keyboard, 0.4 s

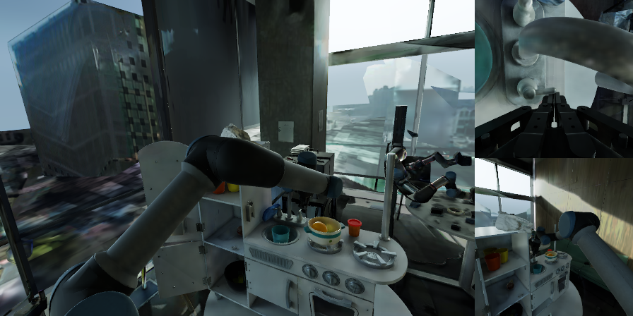R 281 519 1007, 4 95 31, 52 -28 80, 1. Camera 585, -2 24 97, 100 7 0

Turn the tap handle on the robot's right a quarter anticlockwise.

> d12 r12 s21 k1 j2 x1
